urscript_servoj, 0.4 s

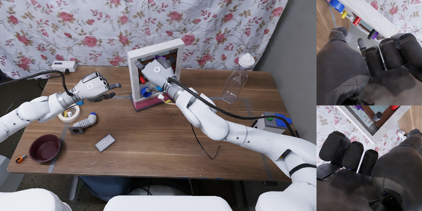R joints -2 -52 -65 -139 -57 -32 32, 551 58 391, 61 22 -76, -66 -37 -65, 91, tips -54 -118 233, -51 -226 233, -13 -144 135, 8 -147 132, 29 -154 129. L joints -33 82 112 -101 53 -15 54, 558 192 300, 68 -39 -63, 35 -58 73, 30, tips -60 146 225, -60 185 225, -25 147 126, -5 153 128, 13 161 121. Camera -9 17 968, 59 -1 -81, 1 -100 2
servoj([-0.0401, -0.9015, -1.1272, -2.4239, -0.9978, -0.5506, 0.5499]) # right
rq_move(7) # right
set_thumb([-0.054, -0.118, 0.233]) # right
set_index([-0.051, -0.226, 0.233]) # right
set_middle([-0.013, -0.144, 0.135]) # right
set_ring([0.008, -0.147, 0.132]) # right
set_little([0.029, -0.154, 0.129]) # right
servoj([-0.5748, 1.4389, 1.9570, -1.7586, 0.9211, -0.2649, 0.9480]) # left
rq_move(174) # left
set_thumb([-0.060, 0.146, 0.225]) # left
set_index([-0.060, 0.185, 0.225]) # left
set_middle([-0.025, 0.147, 0.126]) # left
set_ring([-0.005, 0.153, 0.128]) # left
set_little([0.013, 0.161, 0.121]) # left

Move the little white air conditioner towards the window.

servoj([-0.0493, -0.7039, -1.1239, -2.4954, -1.1793, -0.9196, 0.8876]) # right
rq_move(0) # right
set_index([-0.051, -0.226, 0.234]) # right
set_middle([-0.013, -0.144, 0.134]) # right
rq_move(170) # left
set_index([-0.060, 0.184, 0.225]) # left
